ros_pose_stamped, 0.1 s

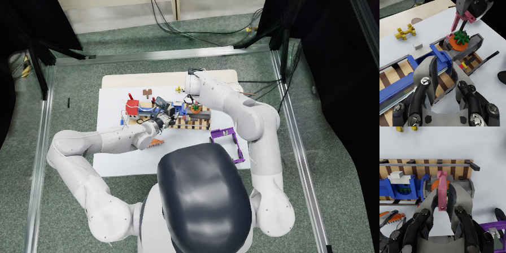R 544 -51 143, 26 -3 -97, -10 -99 0, 13. L 483 52 123, 61 -70 -37, -67 -71 22, 20. Camera 9 16 1235, 33 -2 -94, -5 -100 0
right_pose: {position: {x: 0.5438, y: -0.0511, z: 0.1426}, orientation: {x: 0.990, y: -0.051, z: 0.129, w: 0.008}}
right_gripper: {position: 0.0128}
left_pose: {position: {x: 0.4827, y: 0.0523, z: 0.1227}, orientation: {x: 0.790, y: -0.248, z: 0.479, w: 0.290}}
left_gripper: {position: 0.0198}

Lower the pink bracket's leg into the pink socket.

right_pose: {position: {x: 0.5430, y: -0.0500, z: 0.1375}, orientation: {x: 0.990, y: -0.050, z: 0.128, w: 0.007}}
right_gripper: {position: 0.0000}
left_pose: {position: {x: 0.4827, y: 0.0524, z: 0.1227}, orientation: {x: 0.791, y: -0.249, z: 0.478, w: 0.290}}
left_gripper: {position: 0.0201}
